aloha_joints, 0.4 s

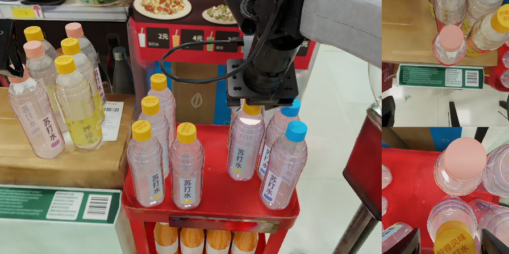R joints 23 91 84 -62 9 21, 341 -112 193, 39 0 -92, 0 -100 0, 52. L joints 13 78 98 -83 7 12, 281 278 306, 47 -1 -88, 1 -100 1, 98. Camera -85 1 551, 72 -2 -70, -1 -100 1
[0.235, 1.357, 1.708, -1.443, 0.118, 0.203, 1.00, 0.406, 1.581, 1.465, -1.082, 0.156, 0.372, 0.53]

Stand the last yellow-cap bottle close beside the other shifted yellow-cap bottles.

[0.235, 1.357, 1.708, -1.443, 0.118, 0.203, 1.00, 0.409, 1.568, 1.502, -1.075, 0.167, 0.373, 0.18]
